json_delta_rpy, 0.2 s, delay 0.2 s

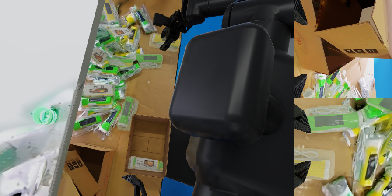R 260 -444 82, 35 8 -93, 23 -97 0, 61. L 224 301 260, 80 -13 -58, -14 -99 2, 95. Camera 156 101 1065, 7 -22 -97, -94 -33 0

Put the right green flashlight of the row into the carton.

{"right": {"position": {"x": 7.1, "y": 14.6, "z": -0.3}, "rotation": {"roll": -0.2, "pitch": 0.2, "yaw": 1.5}}}
